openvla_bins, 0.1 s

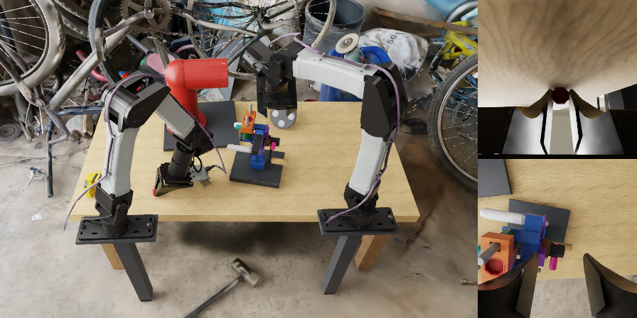R 109 -137 1140, 8 16 98, 100 -4 -7, 55. L -246 99 1225, -33 70 63, 29 71 -64, 19. Camera 1402, 0 -66 -75

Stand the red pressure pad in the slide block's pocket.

123 126 126 125 110 142 161 127 125 122 126 126 129 0
